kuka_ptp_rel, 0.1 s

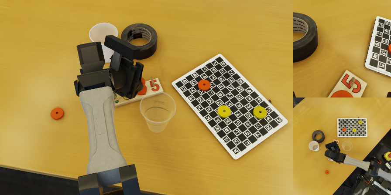R joints 16 142 132 -41 43 32, 589 70 60, 63 -53 -57, -57 -81 13, 33. Camera 142 6 755, 50 4 -86, 6 -100 -1

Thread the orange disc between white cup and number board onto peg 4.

PTP_REL {A1 0.05, A2 -0.11, A3 -0.11, A4 0.02, A5 0.03, A6 0.05}
GRIP(0.0)
